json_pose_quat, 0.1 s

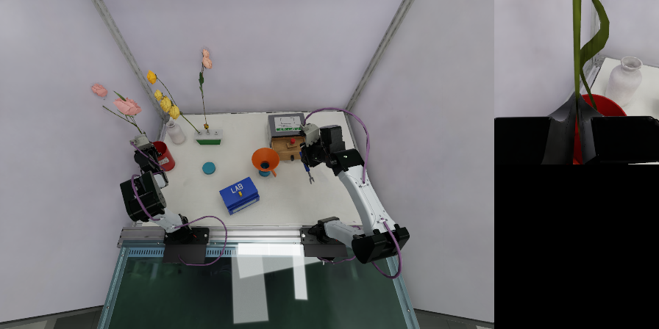R 271 -212 237, 60 36 -71, -51 86 0, 16. L 396 507 184, 90 43 3, 43 -90 -3, 3. Camera -170 0 962, 50 3 -87, 0 -100 -3
{"right": {"position": [0.271, -0.212, 0.237], "rotation": [0.366, -0.245, 0.892, 0.102], "gripper": 0.016}, "left": {"position": [0.396, 0.507, 0.184], "rotation": [0.168, -0.682, -0.143, -0.698], "gripper": 0.003}}

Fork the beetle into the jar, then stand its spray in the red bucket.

{"right": {"rotation": [0.366, -0.246, 0.892, 0.101], "gripper": 0.000}, "left": {"position": [0.396, 0.506, 0.169], "rotation": [0.167, -0.695, -0.143, -0.685], "gripper": 0.035}}
